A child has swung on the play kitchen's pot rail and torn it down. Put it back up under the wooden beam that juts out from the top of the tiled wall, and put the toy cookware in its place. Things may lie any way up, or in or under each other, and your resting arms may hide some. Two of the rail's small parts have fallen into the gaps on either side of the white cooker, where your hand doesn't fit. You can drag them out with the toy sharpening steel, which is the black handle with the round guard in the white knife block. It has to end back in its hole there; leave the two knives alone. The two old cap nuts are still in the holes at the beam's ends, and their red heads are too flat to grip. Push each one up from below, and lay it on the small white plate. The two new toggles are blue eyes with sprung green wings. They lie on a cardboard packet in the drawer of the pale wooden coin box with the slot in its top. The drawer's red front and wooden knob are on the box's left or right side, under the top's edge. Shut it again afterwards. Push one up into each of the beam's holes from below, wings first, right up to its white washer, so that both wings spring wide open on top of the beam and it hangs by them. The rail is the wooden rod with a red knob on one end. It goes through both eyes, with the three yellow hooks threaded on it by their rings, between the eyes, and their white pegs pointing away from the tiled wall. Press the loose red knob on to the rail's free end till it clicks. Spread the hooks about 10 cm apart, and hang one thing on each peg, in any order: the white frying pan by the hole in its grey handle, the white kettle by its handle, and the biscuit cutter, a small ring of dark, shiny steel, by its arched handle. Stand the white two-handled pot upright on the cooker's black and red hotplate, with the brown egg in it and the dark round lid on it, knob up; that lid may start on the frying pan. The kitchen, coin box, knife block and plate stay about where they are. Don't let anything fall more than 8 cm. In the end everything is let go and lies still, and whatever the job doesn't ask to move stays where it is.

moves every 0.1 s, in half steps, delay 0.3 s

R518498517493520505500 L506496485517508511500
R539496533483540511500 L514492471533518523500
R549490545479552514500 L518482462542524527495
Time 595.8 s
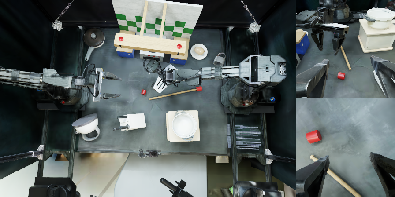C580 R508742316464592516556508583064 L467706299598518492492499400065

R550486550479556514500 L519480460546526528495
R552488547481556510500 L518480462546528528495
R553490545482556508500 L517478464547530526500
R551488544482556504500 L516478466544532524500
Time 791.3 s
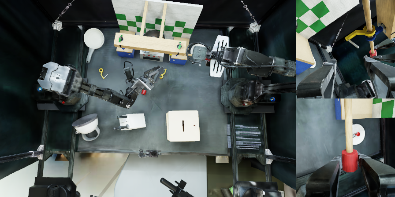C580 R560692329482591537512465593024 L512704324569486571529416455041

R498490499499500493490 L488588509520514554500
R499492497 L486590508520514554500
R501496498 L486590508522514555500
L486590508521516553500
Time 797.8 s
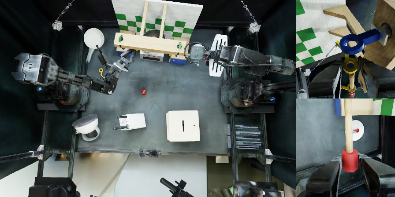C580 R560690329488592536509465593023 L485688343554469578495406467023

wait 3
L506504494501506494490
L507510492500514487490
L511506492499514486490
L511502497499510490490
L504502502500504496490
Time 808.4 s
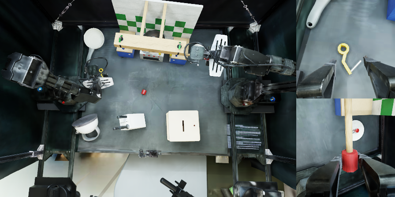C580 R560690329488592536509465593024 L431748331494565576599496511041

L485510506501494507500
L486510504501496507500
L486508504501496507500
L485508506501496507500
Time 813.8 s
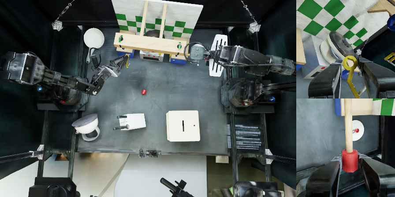C580 R560690329488592536509465593023 L473709342567495574543422456023

L519432515515526456490
L516446516510522465490
L522460514508518473490
L536482506503510486490
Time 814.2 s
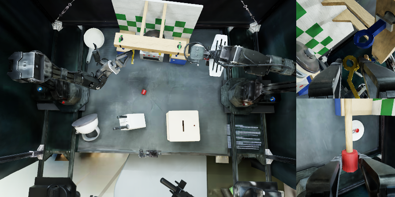C580 R560690329488592536509465593023 L480695341574467559509418443023

L546498500501504494490
L534508500
L516508500
L507508504
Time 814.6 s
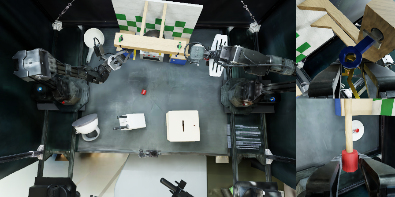C580 R560690329488592536509465593023 L483687342573453550490421440023

L505508507
L505508507
L505508507
L506508506
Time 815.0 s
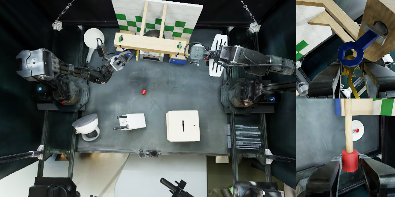C580 R560690329488592536509465593023 L486687341573453549489421440023

L505508507
L504506505
L504506505
L504506505
L504506505
L504506505
L504506505
L504504505
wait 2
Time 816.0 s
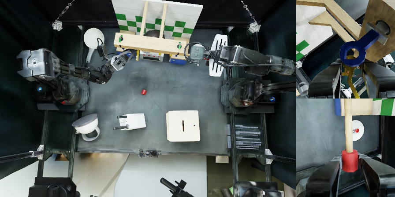C580 R560690329488592536509465593023 L486687342573453550490421440023

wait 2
L505502496
L511502488500500496490
L513502484
L513500484
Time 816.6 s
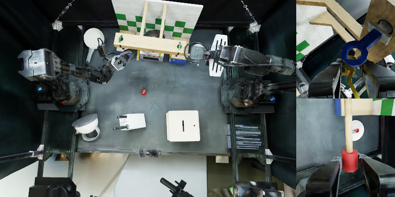C580 R560690329488592536509465593023 L486688342573453550490421440023

L507500492
L500498496
hold
hold
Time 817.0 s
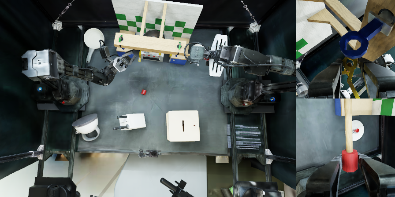C580 R560690329488592536509465593023 L488688340572452550489421440023

hold
hold
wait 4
L502502501
L504500497
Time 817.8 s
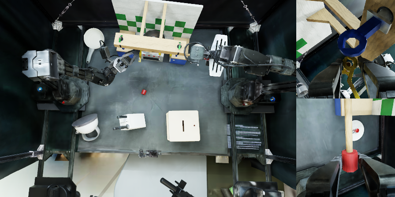C580 R560690329488592536509465593023 L488688340572452550489421440023

L508500498
L512500500498498499490
L514500499
L517500498
L521498495
L521498495
L515498497
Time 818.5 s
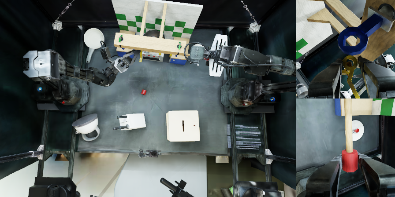C580 R560690329488592536509465593023 L489688340571452551489421440023

L510498499
L507498499
L505500498
L505500498
